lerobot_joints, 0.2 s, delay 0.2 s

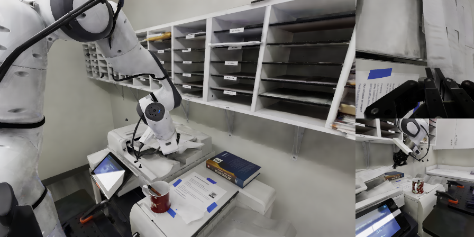R joints -18 15 27 -133 120 173 -33, 561 56 180, 55 28 -79, 81 5 59, 9. Camera 10 -467 616, 70 63 -33, 67 -74 -1
{"j1.pos": -18.2, "j2.pos": 15.2, "j3.pos": 26.6, "j4.pos": -132.7, "j5.pos": 120.2, "j6.pos": 173.5, "j7.pos": -32.7, "grip.pos": 11}

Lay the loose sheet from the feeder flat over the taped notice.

{"j1.pos": -21.0, "j2.pos": 10.0, "j3.pos": 23.4, "j4.pos": -140.1, "j5.pos": 120.7, "j6.pos": 167.6, "j7.pos": -36.6, "grip.pos": 0}
